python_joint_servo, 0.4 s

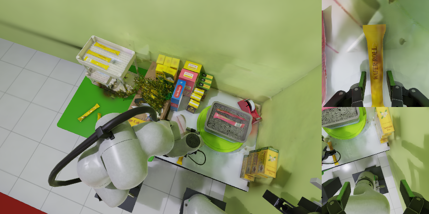R joints -14 -75 -10 -138 -9 79 -4, 149 -369 506, 25 -7 -97, -26 -96 0, 91. L joints -25 14 -19 -151 17 164 -56, 282 -68 11, 0 0 -100, -4 -100 0, 42. Camera 107 26 1134, 33 12 -93, 34 -94 0
right.servo_j([-0.247, -1.305, -0.169, -2.405, -0.151, 1.373, -0.063])
right.gripper.move(0.091)
left.servo_j([-0.442, 0.253, -0.337, -2.630, 0.298, 2.856, -0.985])
left.gripper.move(0.042)

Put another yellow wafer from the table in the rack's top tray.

left.servo_j([-0.443, 0.254, -0.334, -2.633, 0.304, 2.864, -0.989])
left.gripper.move(0.024)
